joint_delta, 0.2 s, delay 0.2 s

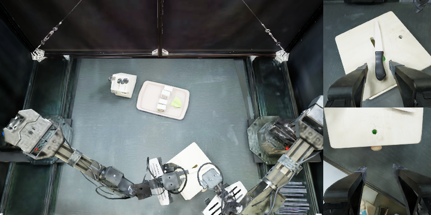R joints 47 5 14 -19 75 108, -223 -186 129, 27 16 -95, 59 -81 3, 40. L joints -30 24 5 70 43 -88, -147 -73 124, 30 -77 -56, -95 -26 -14, 34. Camera -255 1 1016, 37 -1 -93, 0 -100 1

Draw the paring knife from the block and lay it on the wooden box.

R500500500500500500501 L486444444394560641502
